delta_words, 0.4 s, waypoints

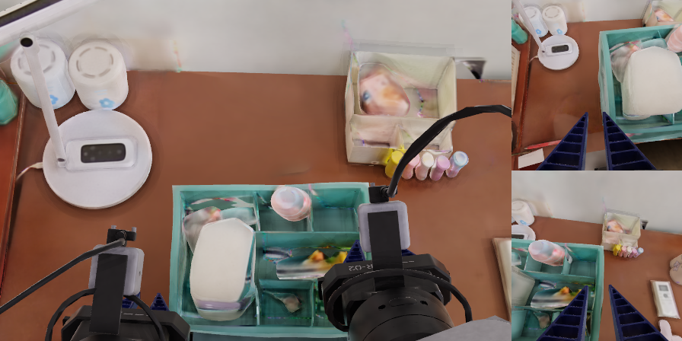R 126 715 242, -2 64 77, 99 -9 10, 29. L -118 743 190, 6 73 68, 100 -1 -7, 21. Camera 1008, 0 91 42, 100 0 0

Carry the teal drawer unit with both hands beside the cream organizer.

R right 4 down 2 near 1 tipaway 5 cw 12 tipleft 5 close 1 L right 18 up 10 near 4 tipnear 1 tipleft 1 close 1
